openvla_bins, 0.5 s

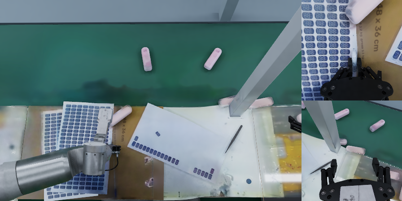R 433 42 854, -31 -49 81, 91 -39 12, 70. L -143 159 1046, 2 1 100, 100 5 -2, 9. Camera 1052, 0 -34 -94

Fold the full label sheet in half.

128 128 128 128 128 128 255 121 127 128 127 128 127 0
